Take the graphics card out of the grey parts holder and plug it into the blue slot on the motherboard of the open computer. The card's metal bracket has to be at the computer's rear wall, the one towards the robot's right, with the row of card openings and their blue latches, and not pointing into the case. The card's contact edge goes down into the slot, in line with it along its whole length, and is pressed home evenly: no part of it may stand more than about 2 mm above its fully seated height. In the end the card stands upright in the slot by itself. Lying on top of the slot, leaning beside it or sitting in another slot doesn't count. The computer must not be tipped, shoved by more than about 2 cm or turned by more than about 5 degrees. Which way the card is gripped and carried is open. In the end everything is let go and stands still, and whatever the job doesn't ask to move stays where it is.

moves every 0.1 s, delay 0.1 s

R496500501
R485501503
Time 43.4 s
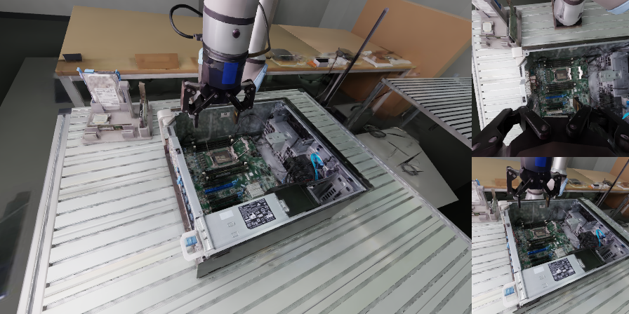C548 R501575336498600507595499533090

R469502508500500499500
R450503515499501499500
R432504523
R417506532498501498500
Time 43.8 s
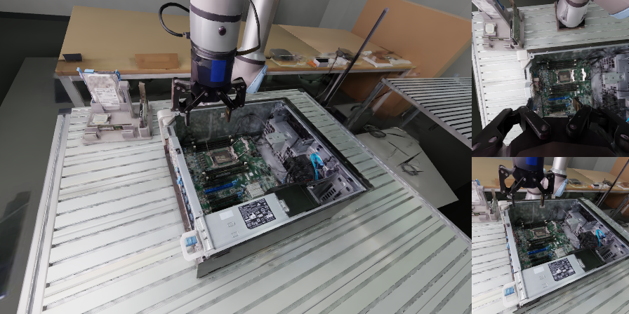C548 R492575338499600507595499532090

R406508543498502498500
R401510554497502498500
R400512564497502498500
R404513573496502499500
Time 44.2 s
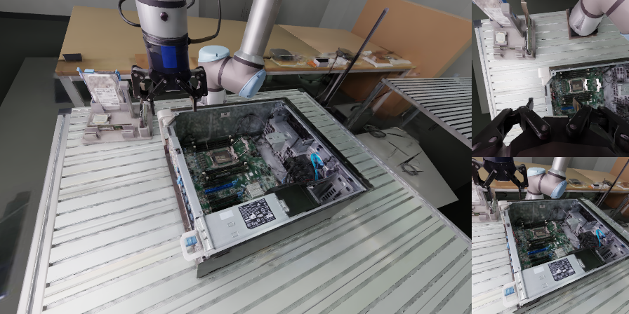C548 R469577348501600505595498531090

R411515580496502499500
R420516584496502500500
R431517585496501500500
R442517582497501501500
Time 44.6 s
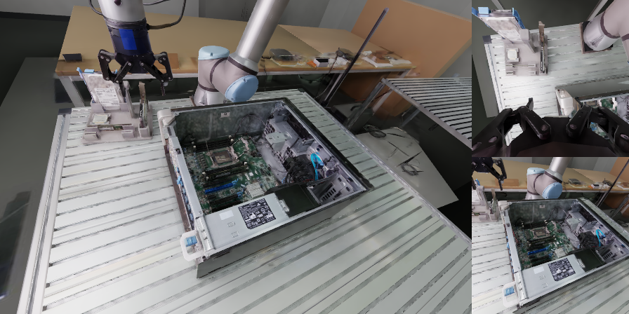C548 R450580365501600502595498530090

R454516576497501501500
R465515566
R474513554
R483510540
